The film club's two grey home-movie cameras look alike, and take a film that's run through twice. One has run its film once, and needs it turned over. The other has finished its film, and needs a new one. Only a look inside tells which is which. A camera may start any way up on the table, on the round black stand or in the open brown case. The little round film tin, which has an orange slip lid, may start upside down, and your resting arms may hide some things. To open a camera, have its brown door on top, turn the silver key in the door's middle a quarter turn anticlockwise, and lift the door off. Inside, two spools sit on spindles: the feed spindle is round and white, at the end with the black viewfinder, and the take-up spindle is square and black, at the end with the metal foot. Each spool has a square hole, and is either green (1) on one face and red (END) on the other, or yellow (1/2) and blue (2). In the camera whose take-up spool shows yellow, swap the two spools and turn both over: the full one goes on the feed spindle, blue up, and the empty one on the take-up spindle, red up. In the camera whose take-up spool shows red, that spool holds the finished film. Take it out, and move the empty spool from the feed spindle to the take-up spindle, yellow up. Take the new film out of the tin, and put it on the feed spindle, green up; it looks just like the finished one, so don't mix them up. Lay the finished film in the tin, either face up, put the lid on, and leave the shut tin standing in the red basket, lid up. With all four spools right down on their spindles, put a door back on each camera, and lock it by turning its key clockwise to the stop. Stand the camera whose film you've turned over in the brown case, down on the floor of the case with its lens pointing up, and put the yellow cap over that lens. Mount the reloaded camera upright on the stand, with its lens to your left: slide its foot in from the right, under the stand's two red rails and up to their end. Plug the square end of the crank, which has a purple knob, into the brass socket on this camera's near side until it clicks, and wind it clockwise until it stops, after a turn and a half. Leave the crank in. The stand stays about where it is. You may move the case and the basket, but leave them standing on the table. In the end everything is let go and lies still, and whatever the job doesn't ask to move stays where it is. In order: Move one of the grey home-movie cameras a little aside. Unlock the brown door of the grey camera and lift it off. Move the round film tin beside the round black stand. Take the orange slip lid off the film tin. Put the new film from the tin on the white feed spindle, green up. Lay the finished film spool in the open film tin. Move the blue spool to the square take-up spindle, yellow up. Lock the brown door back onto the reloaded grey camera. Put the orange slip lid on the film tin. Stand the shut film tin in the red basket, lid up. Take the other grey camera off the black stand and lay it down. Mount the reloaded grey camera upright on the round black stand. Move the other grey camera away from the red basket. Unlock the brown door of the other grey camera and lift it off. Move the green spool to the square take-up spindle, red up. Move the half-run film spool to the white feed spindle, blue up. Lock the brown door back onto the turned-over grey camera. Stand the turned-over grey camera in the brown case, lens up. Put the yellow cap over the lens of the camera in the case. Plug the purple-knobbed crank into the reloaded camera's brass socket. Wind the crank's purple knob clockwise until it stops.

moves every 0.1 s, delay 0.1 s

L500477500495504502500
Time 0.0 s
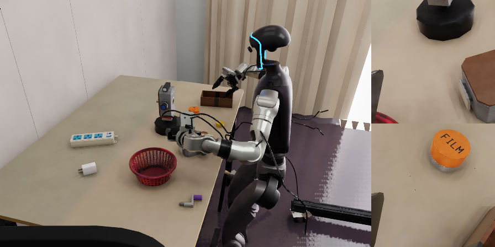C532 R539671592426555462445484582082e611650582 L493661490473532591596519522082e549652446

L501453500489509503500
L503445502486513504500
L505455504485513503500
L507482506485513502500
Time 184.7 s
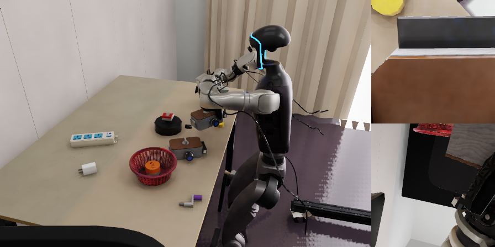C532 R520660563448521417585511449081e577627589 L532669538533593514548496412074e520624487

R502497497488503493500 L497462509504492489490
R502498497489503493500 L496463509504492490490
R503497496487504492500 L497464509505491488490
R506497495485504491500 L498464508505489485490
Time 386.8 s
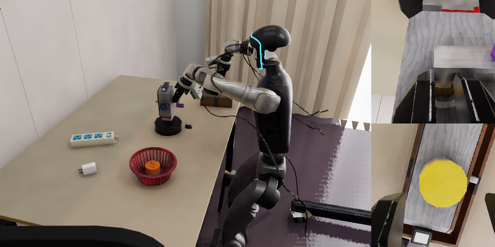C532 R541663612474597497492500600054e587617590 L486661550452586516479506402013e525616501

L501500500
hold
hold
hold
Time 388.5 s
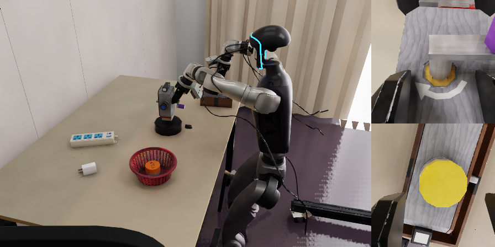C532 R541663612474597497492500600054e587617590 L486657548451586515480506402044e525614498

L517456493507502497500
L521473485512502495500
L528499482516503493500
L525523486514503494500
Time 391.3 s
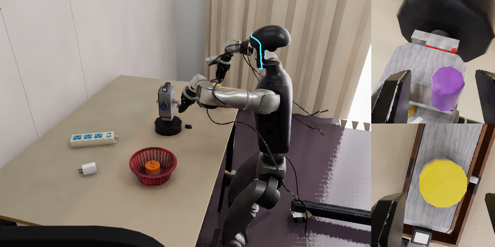C532 R541663612474597497492500600054e587617590 L494665541458584535480530407044e521619481

L499500500501499501460
L497500500501498501460
L497500500501498501470
L498499500500499500484
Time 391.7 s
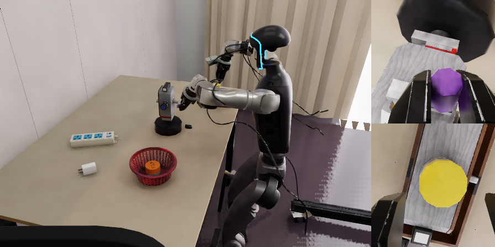C532 R541663612474597497492500600054e587617590 L494665541458583536481530407017e521619481

L498499500500499500484
L498499500500499500484
L498499499
L498499500
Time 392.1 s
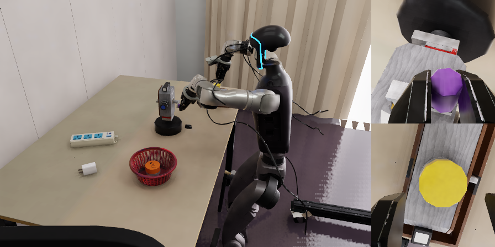C532 R541663612474597497492500600054e587617590 L494665542458583535481530407017e521619481

L498497499
L498495498
L498492497
L498490498
L498489499
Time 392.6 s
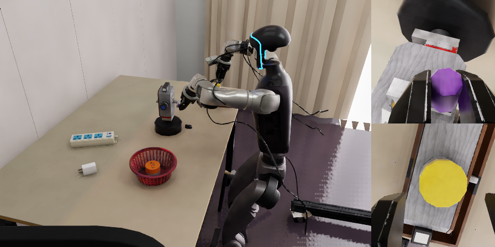C532 R541663612474597497492500600054e587617590 L494664541458584536481530407017e521619481

L498489499
L498489500
L498490500
L498490501
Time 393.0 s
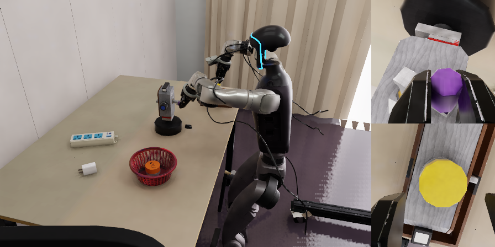C532 R541663612474597497492500600054e587617590 L494662542459584536481530407017e521617481

L498490502
L498490502
L498490503
L498490504
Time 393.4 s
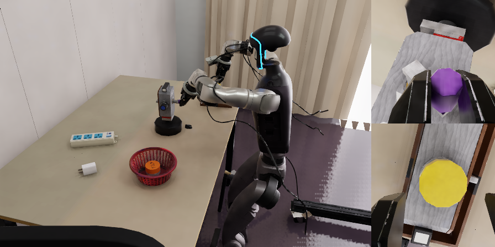C532 R541663612474597497492500600054e587617590 L494660542459584535481530407017e521616482

L498489505
L498489506
L498490504
L498491505
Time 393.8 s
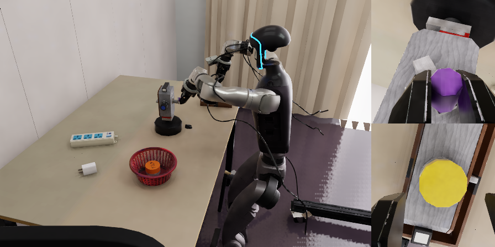C532 R541663612474597497492500600054e587617590 L494658544459584535481529406017e522616484

L499491506
L499491509
L499491508
L499492508
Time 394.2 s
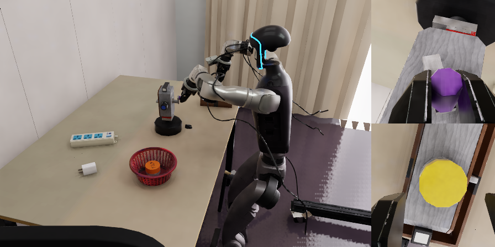C532 R541663612474597497492500600054e587617590 L495657546459584534482529406017e522615485

L499493508
L500494510
L500495509
L499497508
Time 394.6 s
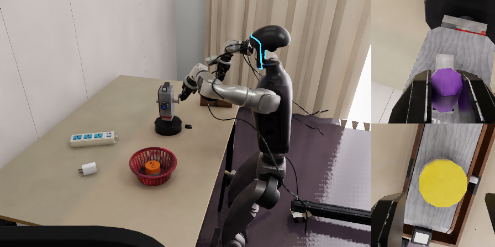C532 R541663612474597497492500600054e587617590 L495657549458584535481529406017e522615488

L499498508
L499499509
L499500508
L499502507
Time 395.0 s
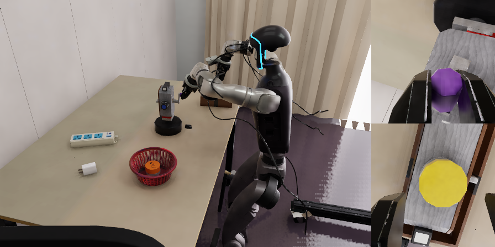C532 R541663612474597497492500600054e587617590 L496657552458584535482530406017e522616491

L499503506
L499504506
L499505506
L499506505
